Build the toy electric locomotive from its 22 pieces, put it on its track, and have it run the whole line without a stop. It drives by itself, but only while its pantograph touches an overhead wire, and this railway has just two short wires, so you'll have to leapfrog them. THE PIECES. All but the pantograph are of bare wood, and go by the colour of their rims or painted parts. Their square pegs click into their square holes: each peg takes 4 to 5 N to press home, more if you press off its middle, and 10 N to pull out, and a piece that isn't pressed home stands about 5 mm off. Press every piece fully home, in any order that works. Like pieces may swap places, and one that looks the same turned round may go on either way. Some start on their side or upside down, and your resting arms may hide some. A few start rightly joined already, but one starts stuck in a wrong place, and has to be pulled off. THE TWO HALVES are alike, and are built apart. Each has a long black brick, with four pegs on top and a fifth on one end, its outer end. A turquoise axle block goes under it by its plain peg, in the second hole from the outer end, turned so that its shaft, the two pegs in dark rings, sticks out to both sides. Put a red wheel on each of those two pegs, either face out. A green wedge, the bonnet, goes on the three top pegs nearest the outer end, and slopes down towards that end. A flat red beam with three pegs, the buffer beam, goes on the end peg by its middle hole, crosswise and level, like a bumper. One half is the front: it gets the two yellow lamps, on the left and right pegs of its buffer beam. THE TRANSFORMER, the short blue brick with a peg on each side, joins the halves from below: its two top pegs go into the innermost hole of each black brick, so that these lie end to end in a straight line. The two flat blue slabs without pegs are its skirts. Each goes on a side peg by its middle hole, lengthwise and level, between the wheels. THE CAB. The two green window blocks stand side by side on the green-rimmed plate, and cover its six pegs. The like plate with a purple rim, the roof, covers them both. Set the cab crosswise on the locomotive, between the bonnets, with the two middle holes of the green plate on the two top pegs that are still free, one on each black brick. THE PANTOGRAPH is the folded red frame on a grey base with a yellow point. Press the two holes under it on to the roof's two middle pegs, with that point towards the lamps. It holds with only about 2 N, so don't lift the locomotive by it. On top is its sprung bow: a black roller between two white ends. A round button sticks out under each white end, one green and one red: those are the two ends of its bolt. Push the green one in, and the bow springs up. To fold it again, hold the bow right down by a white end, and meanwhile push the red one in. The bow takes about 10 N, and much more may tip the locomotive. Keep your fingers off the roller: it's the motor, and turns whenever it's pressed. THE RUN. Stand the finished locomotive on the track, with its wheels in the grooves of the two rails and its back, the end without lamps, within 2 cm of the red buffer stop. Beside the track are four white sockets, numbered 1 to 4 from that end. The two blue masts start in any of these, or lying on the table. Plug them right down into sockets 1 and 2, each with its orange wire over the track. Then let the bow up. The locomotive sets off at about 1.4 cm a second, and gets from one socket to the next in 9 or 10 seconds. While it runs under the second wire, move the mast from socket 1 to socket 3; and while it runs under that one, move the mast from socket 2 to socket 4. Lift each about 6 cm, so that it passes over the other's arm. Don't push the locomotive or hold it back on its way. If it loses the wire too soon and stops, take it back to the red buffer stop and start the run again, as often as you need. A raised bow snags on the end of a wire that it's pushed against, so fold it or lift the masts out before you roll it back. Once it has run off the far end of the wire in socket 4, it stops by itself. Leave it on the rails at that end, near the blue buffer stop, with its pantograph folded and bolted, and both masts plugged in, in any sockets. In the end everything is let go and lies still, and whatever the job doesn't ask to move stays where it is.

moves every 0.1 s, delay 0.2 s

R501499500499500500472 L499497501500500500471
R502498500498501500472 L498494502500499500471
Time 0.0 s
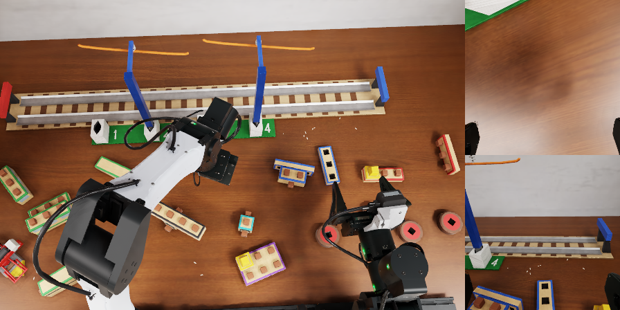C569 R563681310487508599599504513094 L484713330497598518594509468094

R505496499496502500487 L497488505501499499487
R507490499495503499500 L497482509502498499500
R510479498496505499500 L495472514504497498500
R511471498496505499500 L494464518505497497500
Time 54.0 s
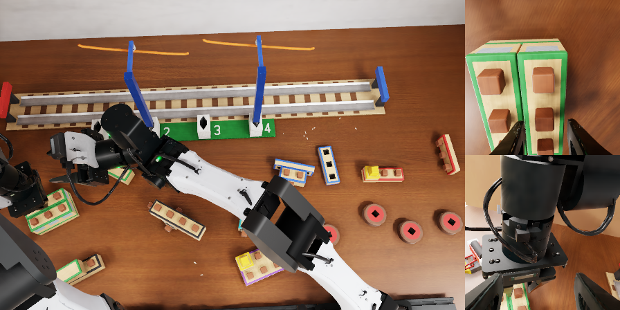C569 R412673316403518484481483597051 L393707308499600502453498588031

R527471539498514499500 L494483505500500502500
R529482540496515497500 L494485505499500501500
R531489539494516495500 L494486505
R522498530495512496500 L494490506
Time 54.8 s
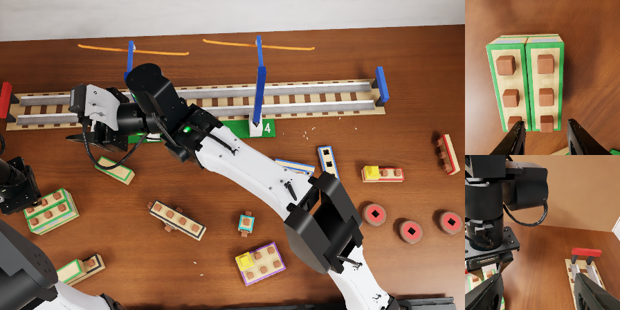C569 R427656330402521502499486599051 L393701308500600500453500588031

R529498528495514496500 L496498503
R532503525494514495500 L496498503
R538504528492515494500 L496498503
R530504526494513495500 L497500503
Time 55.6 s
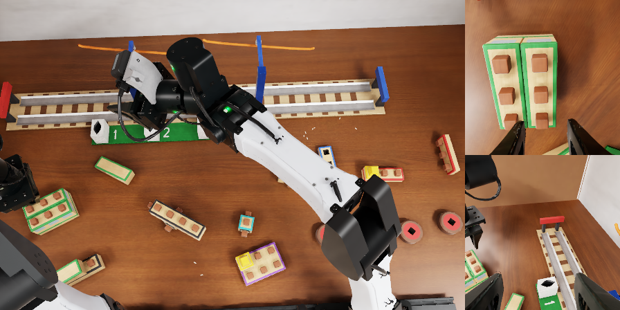C569 R448652343408532521521495598051 L393699309499600501453498588031

R534505521495513496500 L499504500
R536507518494514495500 L499504500
R544509519492516494500 L499504500
R534507519494513495500 L499503499
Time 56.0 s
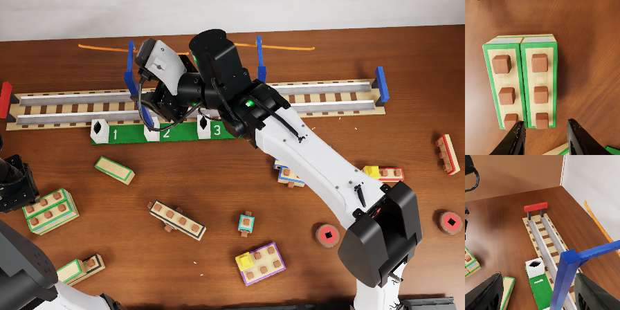C569 R459651346412537530531498595051 L393699309499600501453499588031

R535506517495513496500
R538510514494514495500
R545511514492516494500
R535508514494513495500
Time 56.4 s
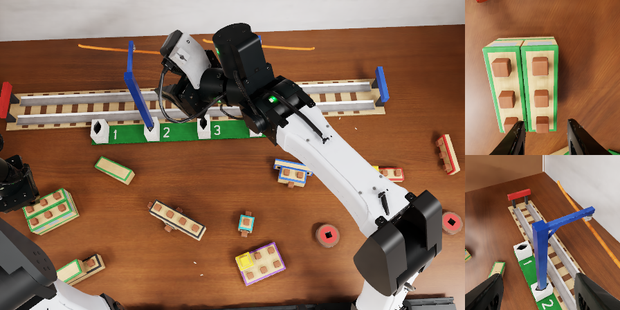C569 R470650349418543537542501591051 L392700309499600500453500588031

R535507512495513496500
R539511510493514495500
R547513509492516494500
R536510510495513495500
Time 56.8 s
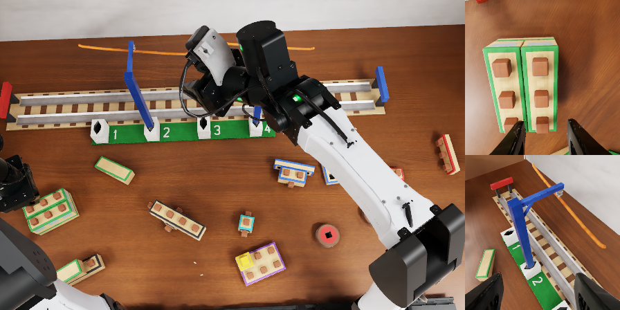C569 R482650350424549543552504585051 L392700309499600500453500588031

R536510508495513495500
R539514504493514495500
R547515504492516494500
R536511506494513496500
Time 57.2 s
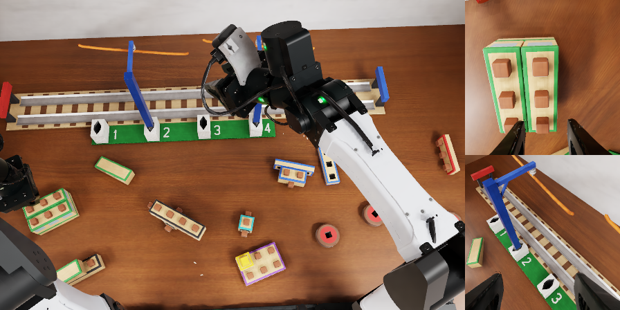C569 R494650350432555549561506579051 L392700309499600500453500588031

R535511504494513496500
R538515500493514495500
R546517498492516494500
R536512502494513495500
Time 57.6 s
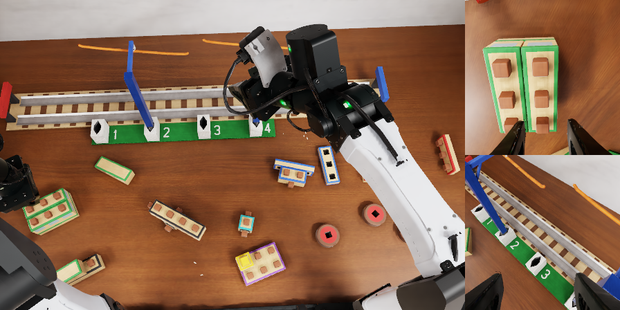C569 R506651348440560553570507571051 L392700309499600500453500588031

R535512500494513495500
R538515496493514495500
R545517493492516494500
R535513498494513495500
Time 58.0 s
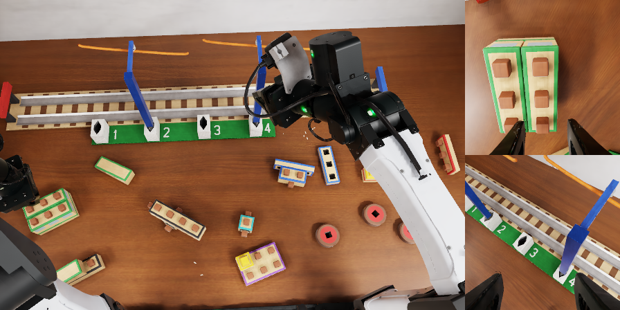C569 R517652345449566555578508563051 L392700309499600500453500588031

R534513497494513495500
R536517492492513495500
R543518488491515494500
R533513494494513495500
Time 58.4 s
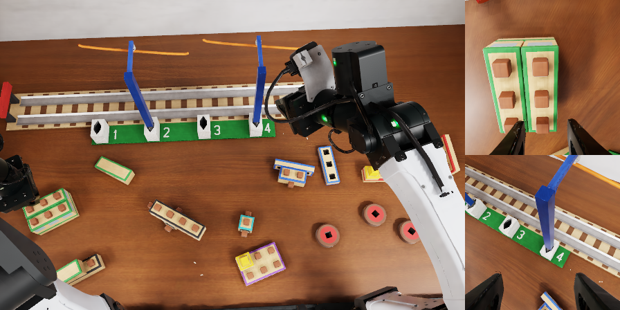C569 R528654340458571557584508553051 L392700309499600500453500588031

R532513493495513495500
R535517488493514495500
R542520483491516494500
R532514491493513495500
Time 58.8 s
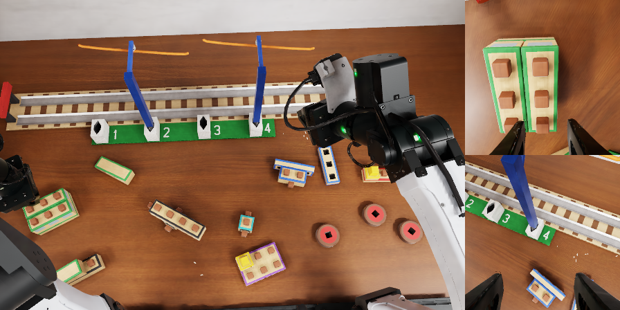C569 R538655334467575557590507544051 L392700309499600500453500588031

R530514489493512495500
R533518485492513495500
R535519482492514495500
R534523484493514494500
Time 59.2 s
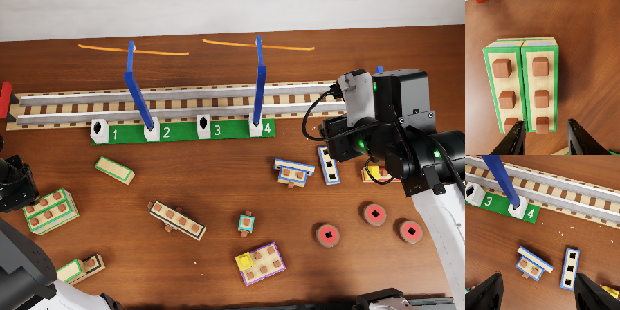C569 R548657327476580555594505533051 L392700309499600500453500588031

R532530486492514494500
R527542493491512495500
R522549499492511496500
R516543504494508497500
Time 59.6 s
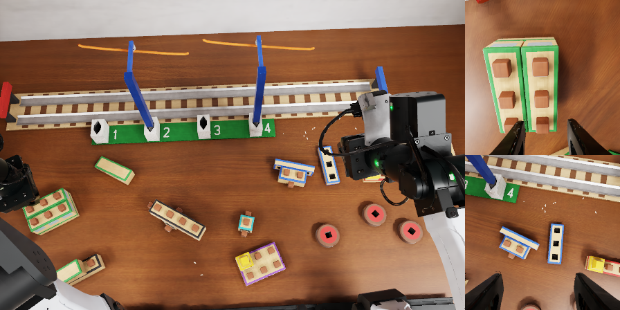C569 R557662320485583554597503522051 L392700309499600500453500588031

R511543504495506497500
R508543506497505498500
R507549504497504498500
R507539502496504498500
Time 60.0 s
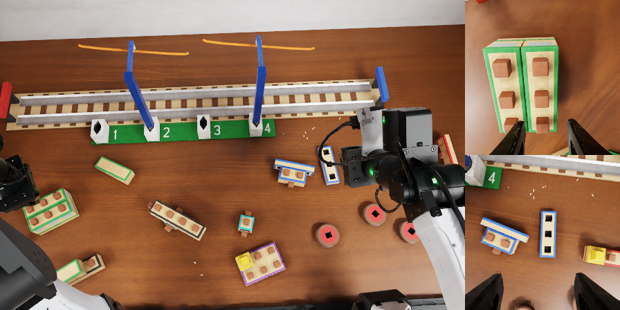C569 R559675320489585552598502517051 L392700309499600500453500588031

R508539499496504498500
R507541500497504498500
R508550496496504498500
R508538496495504498500
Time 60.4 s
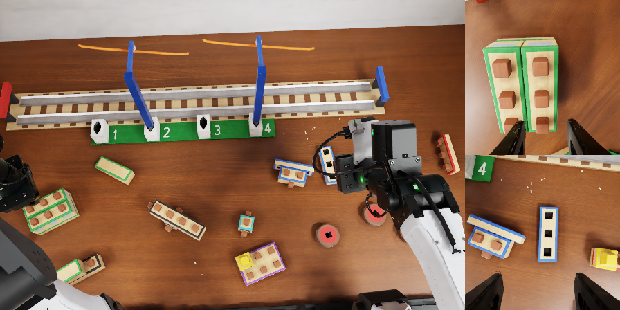C569 R559686321489585552599502517051 L392700309499600500453500588031

R508537493495504498500
R508536495497504498500
R508540491496504498500
R508531492496504498500
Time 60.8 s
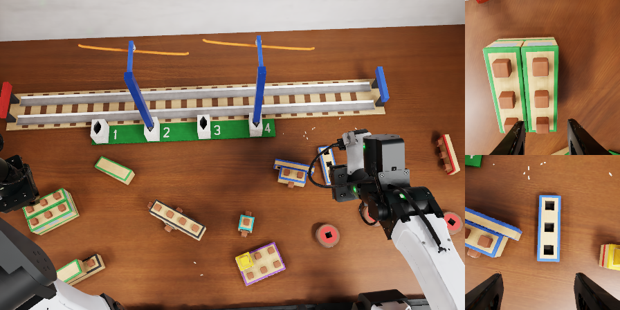C569 R560697320490585552599502517051 L392700309499600500453500588031

R507526497496504498500
R507523501497503498500
R507524500496503498500
R507526498494503498500
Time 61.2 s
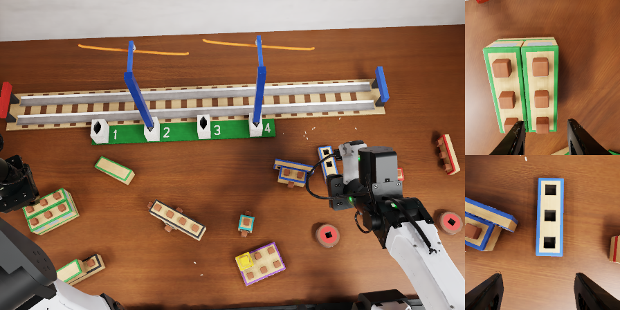C569 R560704318490584553599501517051 L392700309499600500453500588031

R507524498495503498500
R507523500495503498500
R506522500495503498500
R506522500495503498500
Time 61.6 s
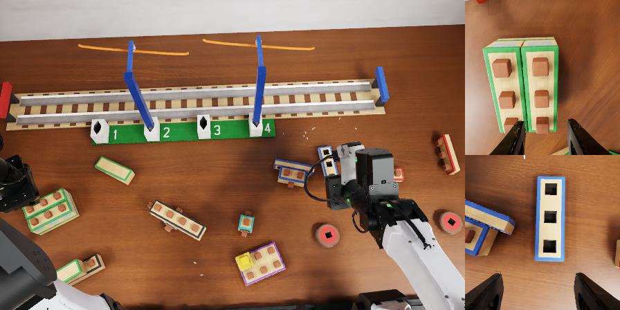C569 R560708319490584553599501517051 L392700309499600500453500588031

R507520499495503498500
R507518498495503498500
R507516498495503498500
R507514497495503498500
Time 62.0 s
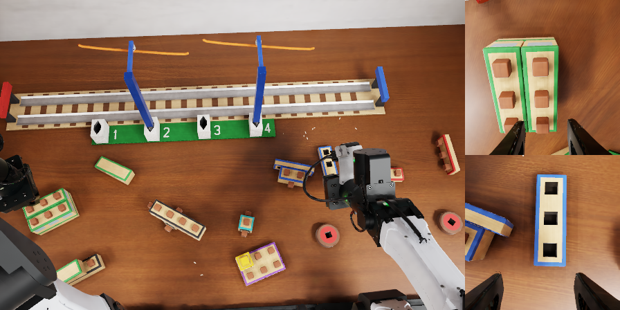C569 R560710320490584553599501517051 L392700309499600500453500588031

R507514497495503498500
R507514497495503498500
R507513497495503498500
R507513497495503498500
R507513498496503498500
R507513498496503498500
R507513497495503498500
R507514497495503498500
R507514497495503498500
R507514497495503498500
R507516498495503498500
R508518499495504498500
R508519500495504498500
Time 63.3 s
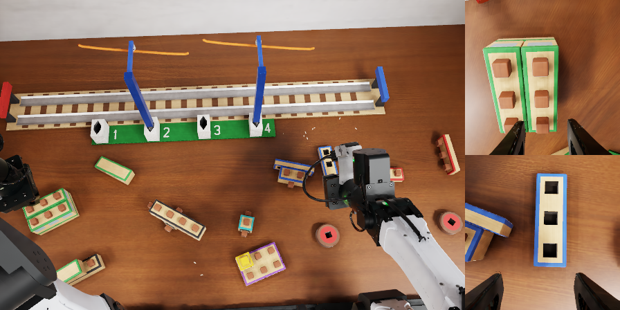C569 R560711320490585552599501517051 L392700309499600500453500588031

R508520501495504498500
R508525502494504498500
R508526502494504498500
R507522500495504498500
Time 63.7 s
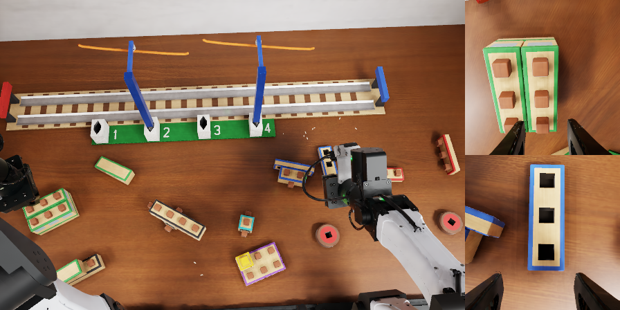C569 R561715321491586550599501515051 L392700309499600500453500588031

R506520500496504498500
R505518501497503498500
R505519501496503498500
R504518500496503499500
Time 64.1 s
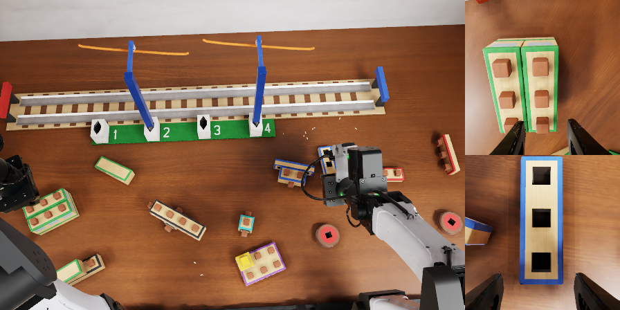C569 R561720323493587549599500514051 L392700309499600500453500588031

R504514499497502499500
R504513500497502499500
R504514500497502499500
R503516500497502499500
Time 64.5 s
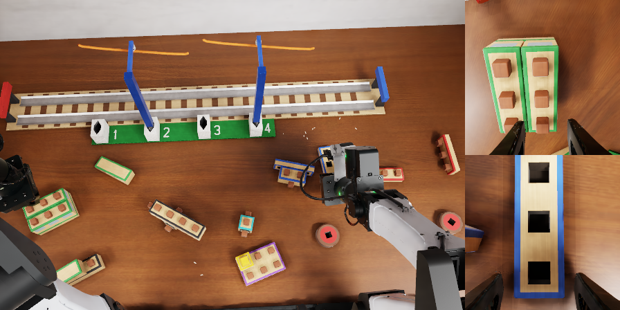C569 R561722324493587548599500513051 L392700309499600500453500588031

R504514499497502499500
R504514496496502499500
R504513494495502499500
R504514493495502499500
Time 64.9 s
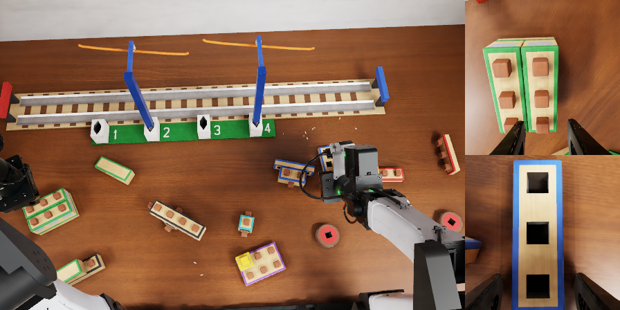C569 R561723325493586550599500513051 L392700309499600500453500588031

R504514493495502499500
R504513493495502499500
R504514493495502499500
R504514493495502499500
R504514493495502499500
R504513493495502499500
R504513493495502499500
R504513493495502499500
R504513493495502499500
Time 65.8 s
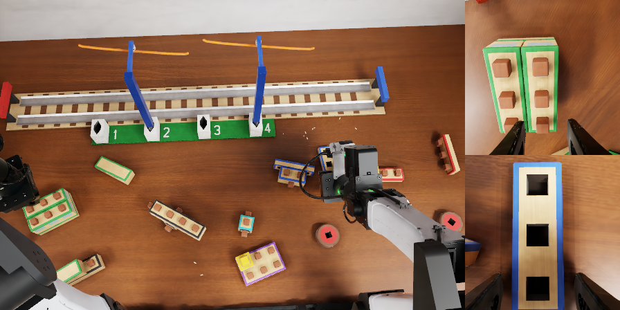C569 R561723326493586550599500513051 L392700309499600500453500588031

R504513493495502499460
R504513493494502499460
R504513491494502499470
R504510491494502499470
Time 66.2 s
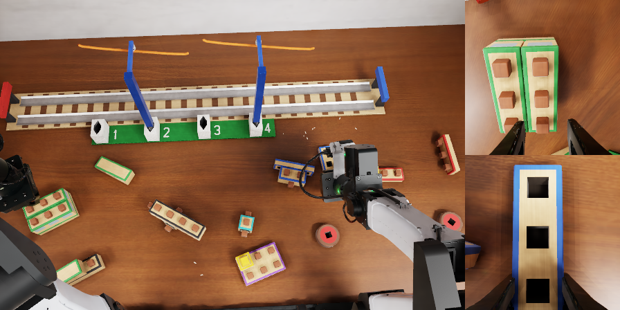C569 R561723326493586551599500513030 L392700309499600500453500588031

R504510491494502499470
R504510492495502499490
R504510492495502499490
R504510492495502499490
R504510492494502499490
R504510492494502499490
R504509493495502499490
R503509493495502499490
R504510492495502499490
R504509493495502499490
R504510492495502499490
R504509493495502499490
R504509492495502499490
R504509493495502499490
R504509493495502499490
R504506493496502499490 L500499502500501500519
R504503493496502499490 L500498503501501500519
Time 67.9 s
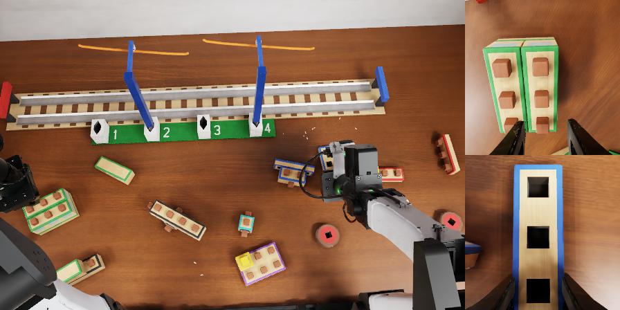C569 R561723326493586550599500513031 L392700309499600500453500588031

R504496494498502499490 L499495507503502501509
R504490495499502499490 L499492509505503502500
R503480498499502500490 L499488514507506503500
R502470503499502500490 L499483518509507504500
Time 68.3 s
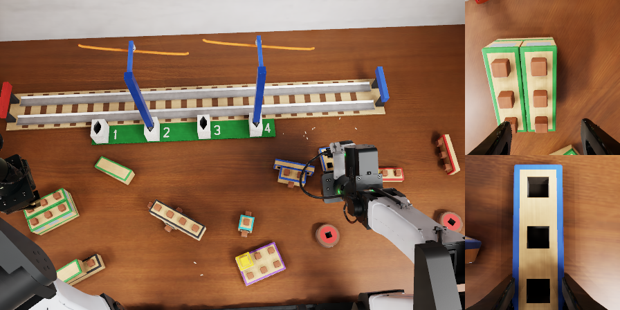C569 R562723325494587549599500513030 L392700309499600500453500588050

R498461513501505504490 L500474524513510506500
R494455523506507509490 L500468528516512508500
R488447530509510515490 L502458531519514509500
R484444528509511519490 L503452533521515510500
